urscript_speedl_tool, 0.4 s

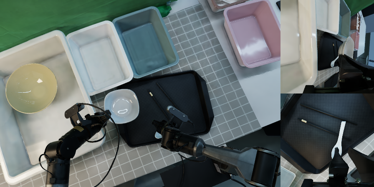R 118 904 21, 8 99 15, 85 1 -53, 36. L -121 766 71, 44 73 53, 71 -64 30, 3. Camera 982, 0 98 19, 100 0 0

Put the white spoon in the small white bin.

speedl(in_tool([0.002, 0.012, 0.102, -0.04, 0.03, -0.06]), a=5) # right
rq_move(168) # right
speedl(in_tool([0.034, -0.084, -0.074, -0.01, 0.09, -0.16]), a=5) # left
rq_move(255) # left
